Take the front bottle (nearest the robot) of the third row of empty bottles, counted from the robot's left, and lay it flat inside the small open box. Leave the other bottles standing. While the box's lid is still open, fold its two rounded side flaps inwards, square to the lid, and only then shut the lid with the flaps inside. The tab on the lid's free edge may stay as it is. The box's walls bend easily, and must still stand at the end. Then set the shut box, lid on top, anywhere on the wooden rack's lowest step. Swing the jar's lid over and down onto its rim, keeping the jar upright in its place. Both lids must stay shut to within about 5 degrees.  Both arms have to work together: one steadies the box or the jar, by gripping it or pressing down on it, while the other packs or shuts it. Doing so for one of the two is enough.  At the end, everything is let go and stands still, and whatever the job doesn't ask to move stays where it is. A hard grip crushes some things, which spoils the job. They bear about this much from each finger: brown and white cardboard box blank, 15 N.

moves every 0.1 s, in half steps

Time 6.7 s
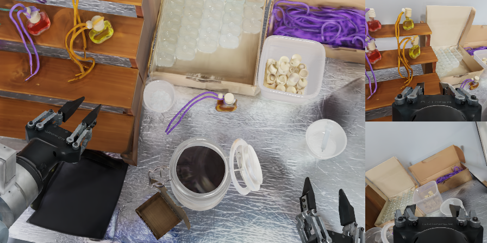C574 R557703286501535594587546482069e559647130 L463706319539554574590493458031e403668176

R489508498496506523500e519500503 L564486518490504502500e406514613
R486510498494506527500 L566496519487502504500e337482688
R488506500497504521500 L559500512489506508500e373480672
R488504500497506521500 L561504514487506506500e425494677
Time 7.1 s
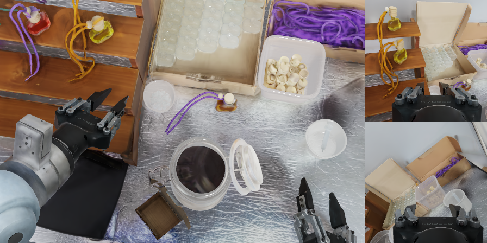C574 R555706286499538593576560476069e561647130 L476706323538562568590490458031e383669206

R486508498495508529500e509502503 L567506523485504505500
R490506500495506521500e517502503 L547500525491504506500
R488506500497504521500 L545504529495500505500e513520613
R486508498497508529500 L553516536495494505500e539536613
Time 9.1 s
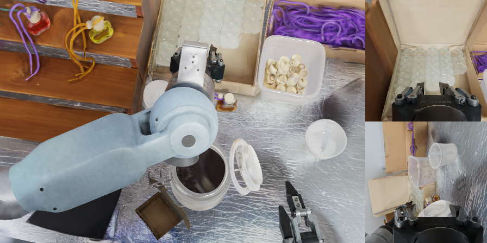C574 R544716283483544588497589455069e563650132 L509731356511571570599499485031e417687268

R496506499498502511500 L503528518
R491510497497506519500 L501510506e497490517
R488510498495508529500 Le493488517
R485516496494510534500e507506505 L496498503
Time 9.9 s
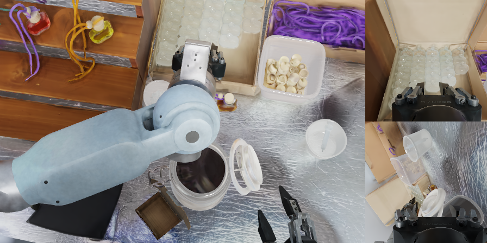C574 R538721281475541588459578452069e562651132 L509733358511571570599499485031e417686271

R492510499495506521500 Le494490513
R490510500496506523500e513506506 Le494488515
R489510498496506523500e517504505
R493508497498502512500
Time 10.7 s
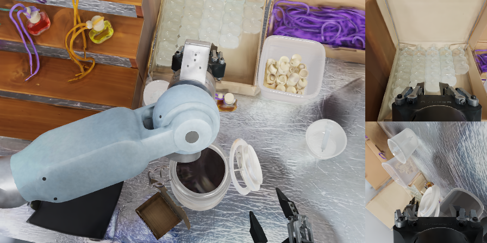C574 R536723281472540588445568452069e563653134 L509733358511571570599500485031e417685272

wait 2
R495508519 L506514509
R490514536 L507524515
R488516539 L507528517
R493510521 L506516509
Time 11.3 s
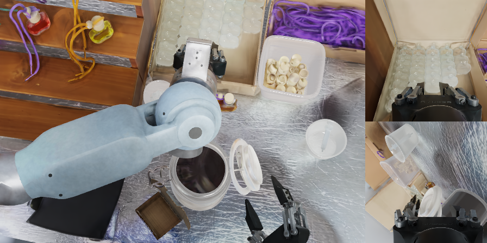C574 R534725286472539588446569452069e563659137 L510737360511571570599500485031e417685273

R495510517e515518514 L505512507
R495510517e517520517 L508512509
R493508517 L506514509
R494506515 L505512507
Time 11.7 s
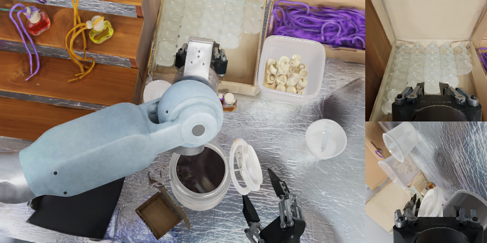C574 R533727290472539588445569452069e565663140 L511740362511571570599500485031e419685274

R494508513 L505510507
R496506513 L505510507
R496508513e510514512 L505510505
R496506511e514512512 L505508505
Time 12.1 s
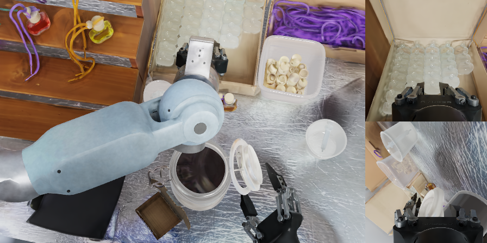C574 R533728292472539588445568452069e565666142 L511741363511571570599500485031e419685274

R497504507 L505504503
hold
hold
hold
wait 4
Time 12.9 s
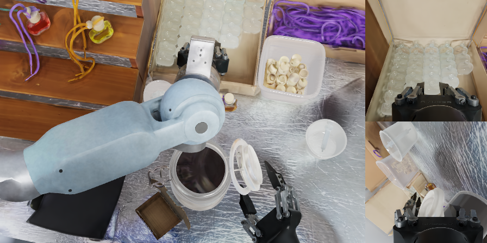C574 R532729293472539588445569452069e566666143 L511742363511571570599500485031e420685274

L500500500500500500470
L500500500500500500470
L500500500500500500480
L500500500500500500492
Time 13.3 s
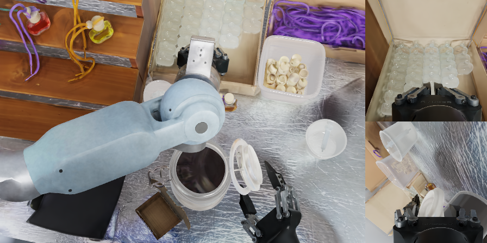C574 R532729293472539588445569452069e567666143 L511742363511571570599500485009e420685274

L500500500500500500492
L500500500500500500492
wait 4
R512492502508494486500 L500472498
R523484504516488475500 L499442496
R525480504516488473500 L499422492503506506492
R520482501512488478500 L494420487504514511492
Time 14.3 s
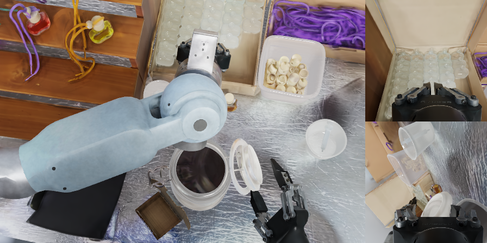C574 R536726294471536589461580455069e571665143 L511732361511571570598503482009e419683276

R516482501513490482500 L493432483502516514492
R519474503516490477500 L488444480505522515492
R517470503518488473500 L485454472503528518492e446444538
R515464504519486470500 L480468467503532520492e434430544
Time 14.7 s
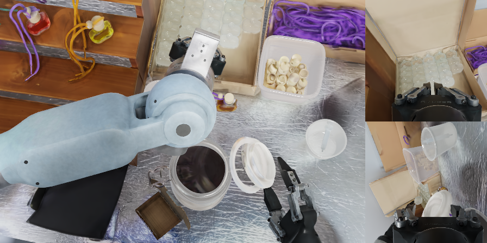C574 R540722295470532590477589461069e577663144 L509723357513572568594513468009e413678280

R512460502519486470500 L481468471505534519492
R509458503520488472500 L482482465503534520492
R505456503522488472500 L482482465503534520492e445434522
R498458502519486470500 L480484465503534520492e446408538
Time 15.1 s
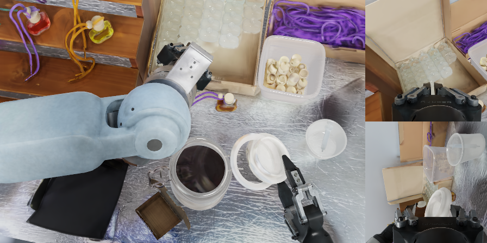C574 R543715295469527591501596472069e582660144 L506719350520572566581526448009e401666285

R494458501519486470500 L478480467503534520492
R490458500519486470500e514486498 L478482465503534520492
R488462498517486471500 L480482465503534520492e466382538
R486462498517486471500 L478482467503534520492e474376537
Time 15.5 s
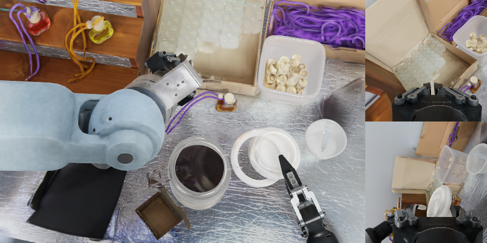C574 R542709296466524591526595484069e586657144 L502716343526574562562537430009e393645293

R484462499517486471500 L477480469503534520492
R482464499517486471500 L474482468503534520492
R479464497517486471500 L476484466503534520492e495388517
R477466496517486471500 L476486468506534521492e503390516
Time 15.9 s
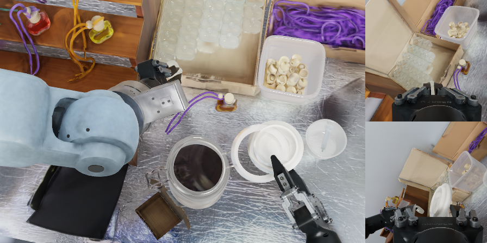C574 R539702296463521590551586501069e591654145 L497713335531577556534546418009e390621297

R475470494517486471500 L477486469506534521492
R473474494517486471500 L478490465503532520492
R471476495515486471500 L476492466503532520492
R471478495515486471500 L476496466501534520492e511416496
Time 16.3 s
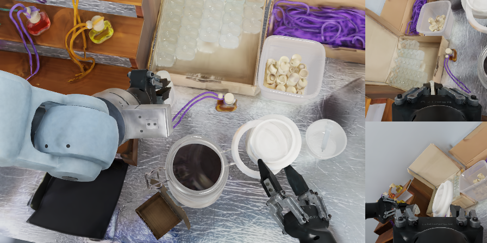C574 R535698295459520589568571515069e595653147 L494712327533580550507550414009e391604297

R471476495517486471500 L476496466501534518492e513418494
R469480495517486471500 L476496468501534516492
R467482495515486469500 L476500466499534516492
R467486495515488469500 L478502465499534516492e529422493
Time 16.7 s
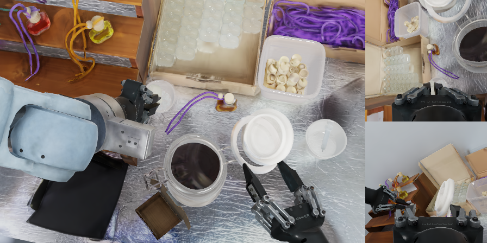C574 R529695294456520587581551529069e597652149 L490712320535584541479549416009e393589295

R466486494517488471500e501506504 L480502465501534516492e542416497
R466490494517486471500 L476504468501534516492
R469494495517488471500 L476508466499534516492
R469498495517488471500 L476508466499534516492e548438498
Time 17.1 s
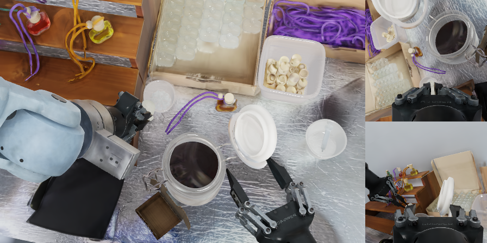C574 R524693293453520586587529540069e598653150 L486713314535588532456546423009e399577295

R468502493515490471500 L478508465499534516492e555440499
R473504494515490469500 L476510466499534516492
R473504496517490469500 L478510465498534514492
R473506496517490471500 L478510465498534514492
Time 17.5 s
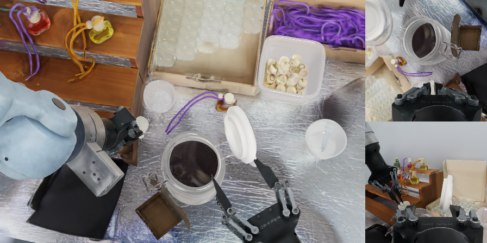C574 R517694291451520585587500550069e598656152 L481715305532592522430538439009e410566295

R475510496517490471500 L478510465499534516492
R479514497517492469500 L478510463499534516492
R481516497517492469500 L480510463498534514492
R481518497517492471500 L480510463498534514492
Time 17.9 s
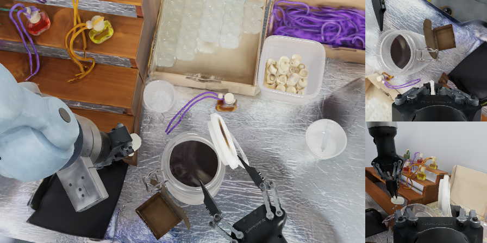C574 R512696290450521584581477554069e598658153 L478717299527595515415531456009e419562295

R484520499517492471500 L480510463499534516492
R486522498517492469500 L480510463499534516492
R488522500517492469500 L480510463498534514492
R495518495512496478500 L480510463498534514492
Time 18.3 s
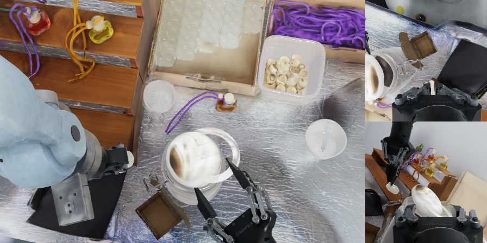C574 R509702289450521584568450554069e598660155 L473719291518598508403519482009e430558296

R500510490510498486500e497496492 L480510463497534517492
R507506483505498493500 L483510462497534517492e522508510
R514506477 L490510463498536514492e509516515
R516502475 L500510462496534513492
